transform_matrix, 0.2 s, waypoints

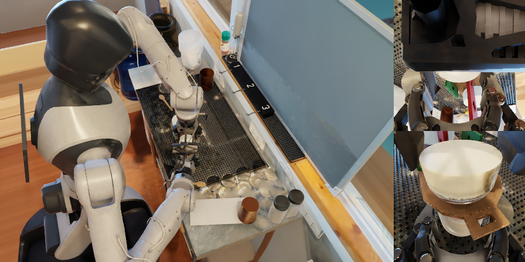R 329 -57 43, 42 90 -12, 90 -43 0, 61. L 327 -61 110, 0 2 -100, -92 40 1, 60. Camera 106 -749 1082, 22 58 -78, 93 -36 0
right matrix: 0.051 0.905 0.423 0.329 0.109 -0.426 0.898 -0.057 0.993 0.000 -0.120 0.043; gripper: 0.061
left matrix: -0.401 -0.916 -0.003 0.327 -0.916 0.401 0.023 -0.061 -0.019 0.012 -1.000 0.110; gripper: 0.060

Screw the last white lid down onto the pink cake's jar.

right matrix: 0.055 0.905 0.423 0.329 0.112 -0.426 0.898 -0.058 0.992 -0.002 -0.125 0.043; gripper: 0.021
left matrix: -0.637 -0.771 0.001 0.325 -0.771 0.637 0.026 -0.060 -0.021 0.016 -1.000 0.108; gripper: 0.020
